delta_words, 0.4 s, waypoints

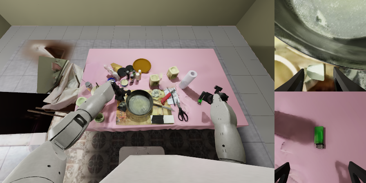R 548 785 344, 25 89 39, 84 0 -55, 89. L -116 913 412, 35 94 -4, -8 -1 -100, 44. Base. Head 0 62. Camera 929, 1 89 46, 100 -1 0

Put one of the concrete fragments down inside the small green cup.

R left 1 tipaway 0 L right 1 away 2 tipaway 0 open 1 B500500500
